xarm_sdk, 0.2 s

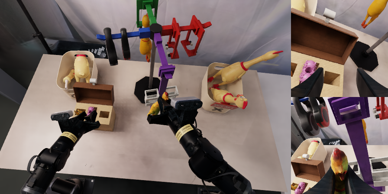R 293 -39 401, 82 44 -36, 33 -89 -33, 11. L 276 243 248, 85 -16 -50, 5 -92 38, 45. Camera 53 10 902, 44 2 -90, 9 -100 2
right.set_servo_cartesian([292.8, -38.9, 400.9, -137.8, -61.0, -18.1])
right.set_gripper_position(90)
left.set_servo_cartesian([275.6, 243.5, 248.1, 142.4, -51.3, 34.2])
left.set_gripper_position(388)

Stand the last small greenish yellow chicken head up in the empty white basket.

right.set_servo_cartesian([307.5, -23.2, 412.2, -163.5, -67.3, 2.7])
right.set_gripper_position(0)
left.set_servo_cartesian([284.1, 271.0, 235.7, 160.1, -49.8, 19.6])
left.set_gripper_position(396)
